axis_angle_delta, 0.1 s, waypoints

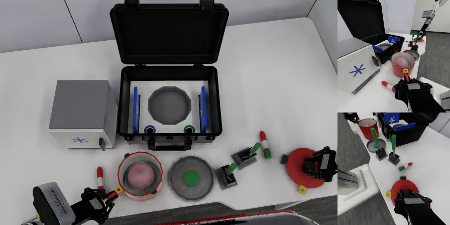R 270 -380 33, 20 36 -91, 87 -49 0, 28. L 243 156 59, 40 -65 -64, -85 -53 0, 8. Camera 107 26 827, 42 -5 -91, -11 -99 0

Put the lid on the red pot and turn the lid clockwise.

right position: 0.0 0.0 1.9; rotation: -0.99 -0.11 0.02 0.3; gripper: 0.0
left position: 0.0 0.0 -0.1; rotation: -0.20 -0.61 -0.77 0.2; gripper: 0.0
